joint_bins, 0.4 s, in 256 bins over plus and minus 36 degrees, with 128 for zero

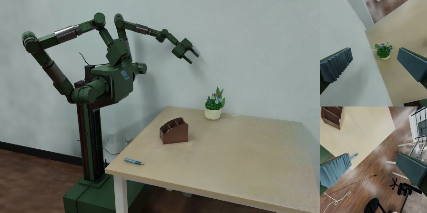R joints 97 57 -47 -101 132 84 -15, 313 -397 484, 59 -10 -80, 65 -53 55, 86. L joints 89 -110 -62 -118 -64 -37 -86, 455 370 431, 78 1 -63, -31 -86 -40, 86. Camera 946 -1674 827, -32 88 -34, 94 34 0

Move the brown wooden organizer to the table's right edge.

50 174 140 168 135 113 64 255 128 128 128 128 128 128 128 254
